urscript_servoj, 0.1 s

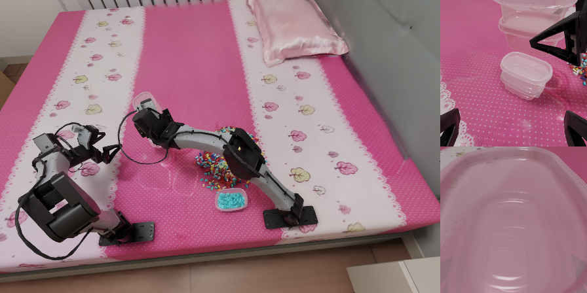R joints 60 135 119 -15 36 14, 403 195 251, 85 31 -42, 38 -92 9, 90. L joints 37 77 49 -34 64 59, 311 354 245, 70 -60 -38, -64 -76 1, 97. Camera -183 -38 919, 53 -3 -85, -9 -100 -2
servoj([1.0475, 2.3529, 2.0695, -0.2595, 0.6238, 0.2366]) # right
rq_move(21) # right
servoj([0.6402, 1.3425, 0.8561, -0.5922, 1.1244, 1.0240]) # left
rq_move(3) # left

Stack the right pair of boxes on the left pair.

servoj([1.0597, 2.4132, 2.1304, -0.3183, 0.6303, 0.2564]) # right
rq_move(29) # right
servoj([0.6739, 1.4542, 1.0108, -0.9210, 1.2088, 1.3458]) # left
rq_move(1) # left
